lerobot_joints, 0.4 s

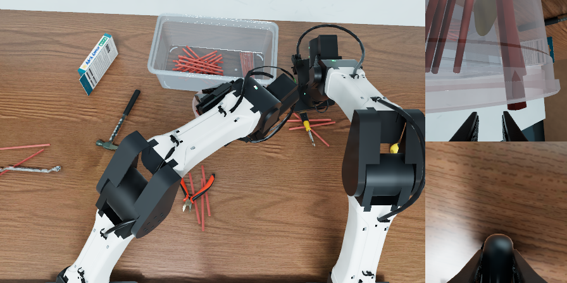R joints 4 129 94 -39 -3 -10, 487 -213 21, 28 8 -96, 24 -97 -1, 22. L joints -47 131 111 -68 -58 95, 419 35 156, 62 59 -52, -67 74 4, 18. Camera 1 -2 858, 40 1 -91, 4 -100 0
{"right_j1.pos": 3.9, "right_j2.pos": 129.3, "right_j3.pos": 93.7, "right_j4.pos": -38.7, "right_j5.pos": -3.1, "right_j6.pos": -10.3, "right_grip.pos": 22, "left_j1.pos": -47.5, "left_j2.pos": 131.2, "left_j3.pos": 111.2, "left_j4.pos": -68.4, "left_j5.pos": -58.3, "left_j6.pos": 95.4, "left_grip.pos": 18}

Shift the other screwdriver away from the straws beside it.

{"right_j1.pos": 0.7, "right_j2.pos": 132.7, "right_j3.pos": 107.2, "right_j4.pos": -46.3, "right_j5.pos": -5.8, "right_j6.pos": -19.9, "right_grip.pos": 9, "left_j1.pos": -43.7, "left_j2.pos": 116.1, "left_j3.pos": 102.2, "left_j4.pos": -68.4, "left_j5.pos": -56.5, "left_j6.pos": 94.0, "left_grip.pos": 19}
